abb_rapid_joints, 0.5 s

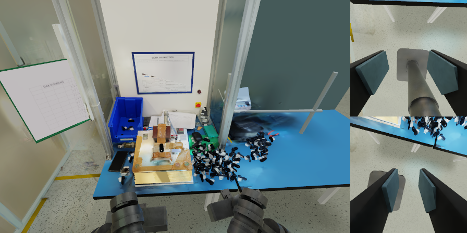R joints 121 -104 32 102 -1 -121 -137, 358 -181 274, 36 -5 -93, 22 -97 14, 29. L joints -99 -116 166 -109 12 133 -74, 292 100 286, 21 0 -98, 9 -100 2, 57. Torso joints 264. Base. Camera 68 -1 884, 81 0 -58, 0 -100 0
T_ROB_R: MoveAbsJ [120.5,-104.2,32.5,101.8,-1.4,-121.1,-136.6], vmax, fine, tool0;
T_ROB_R: g_MoveTo 29.2;
T_ROB_L: MoveAbsJ [-98.9,-115.8,165.8,-108.7,12.5,132.5,-73.6], vmax, fine, tool0;
T_ROB_L: g_MoveTo 56.9;
Set_torso [264.5];
Set_base [0.0,0.0,0.0];

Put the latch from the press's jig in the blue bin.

T_ROB_L: g_MoveTo 56.2;
Set_base [23.9,-0.8,0.1];
